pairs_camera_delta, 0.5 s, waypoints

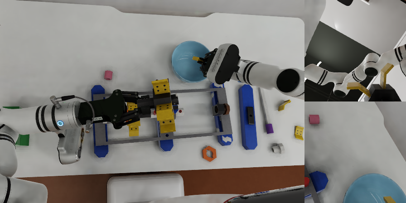R 156 -125 832, -44 -27 86, 37 -92 -10, 4. L -18 8 553, 99 -14 -9, -4 -74 68, 22. Camera 892, 17 -23 -96

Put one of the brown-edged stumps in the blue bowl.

R: position x=-4 y=-14 z=+64 rotation rx=-2.3 ry=+7.3 rz=+5.6 grip=-4 | L: position x=+0 y=+0 z=+0 grip=-22
